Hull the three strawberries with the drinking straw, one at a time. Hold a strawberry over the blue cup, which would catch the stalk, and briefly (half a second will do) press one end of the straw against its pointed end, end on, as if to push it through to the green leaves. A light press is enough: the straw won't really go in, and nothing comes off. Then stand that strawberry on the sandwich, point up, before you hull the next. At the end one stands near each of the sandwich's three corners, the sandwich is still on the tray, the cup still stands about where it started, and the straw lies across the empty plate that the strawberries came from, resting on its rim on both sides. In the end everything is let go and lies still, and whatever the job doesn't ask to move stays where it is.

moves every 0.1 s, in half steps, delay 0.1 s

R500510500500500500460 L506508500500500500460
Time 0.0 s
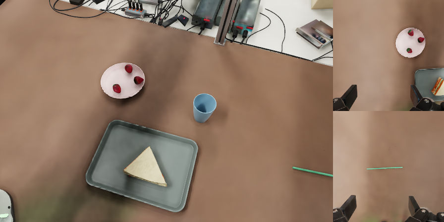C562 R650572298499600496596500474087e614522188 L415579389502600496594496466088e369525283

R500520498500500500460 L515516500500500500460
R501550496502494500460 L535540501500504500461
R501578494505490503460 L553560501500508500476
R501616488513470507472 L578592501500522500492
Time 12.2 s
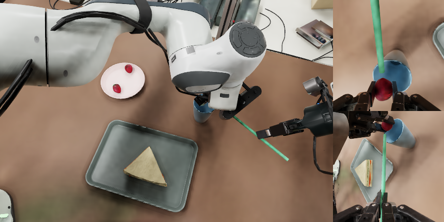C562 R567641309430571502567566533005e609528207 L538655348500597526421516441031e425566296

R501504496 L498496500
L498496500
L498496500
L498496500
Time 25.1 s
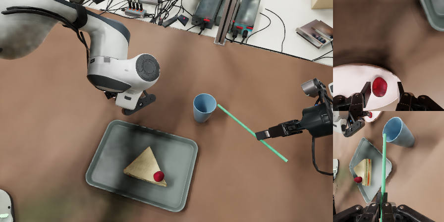C562 R567642309430571501568566533004e609528208 L453681371458584535422486439048e400547306

L510476525511498499500
L510478525511498499500
L507480520509498498500
L503484513506498500500
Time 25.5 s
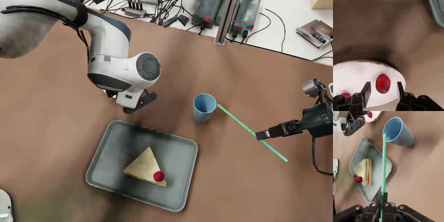C562 R567642309430571501568566533004e609528207 L455679373459583537422489438048e400547306

L499490506
L498494501
L496494499
L494496499
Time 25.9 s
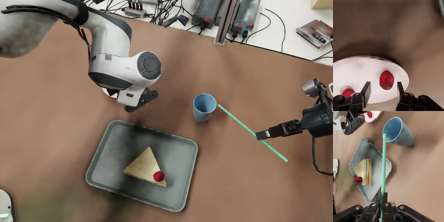C562 R567642309430571501568566533004e609528207 L455678374459583538422490438048e400547306

L494496499
L496496499
L496496499
L498496500
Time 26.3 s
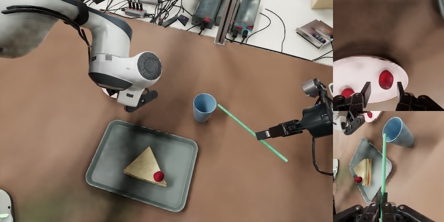C562 R567642309430571501568566533004e609528207 L455678374458582538423490438048e400547306

L498496500
L498496500
hold
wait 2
L497502497
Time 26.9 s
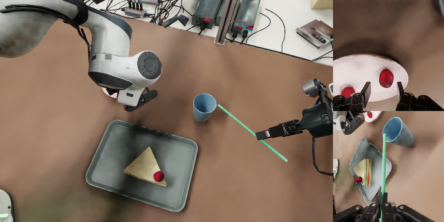C562 R567642309430571501568566533004e609528207 L455678374458582538423490438048e400547306

L497502497
L492512500498502500500
L487520503496506499500
L484530506495508497500
L483538510495510495500
L484538513495508495500
L488538514495506497500
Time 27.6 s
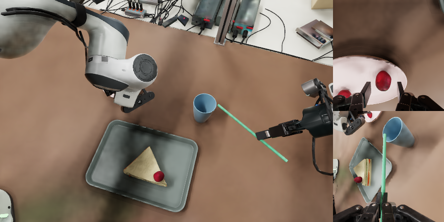C562 R567642309430571501568566533004e609528207 L452681375460583539421490440048e400547306

L495534511495504497500
L501532511497504497500
L506530508497504497500
L506530508497504497500
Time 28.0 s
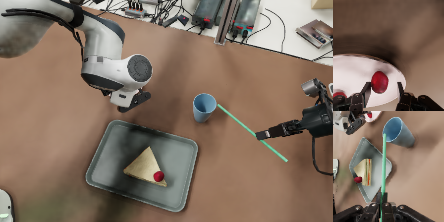C562 R567642309430571501568566533004e609528207 L449683376460583539421490440048e399547307

L509528506497504497500
L509526506497502497500
L509526504497502497500
L511524505497502495500
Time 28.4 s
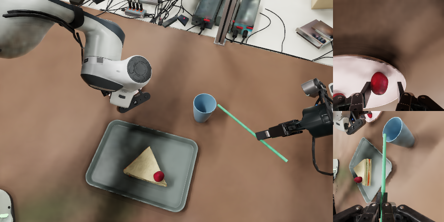C562 R567642309430571501568566533004e609528207 L449683376460583539420489441048e399547307

L511524505497502495500
L511524505497502495500
L507522504
L505516505
L505508505
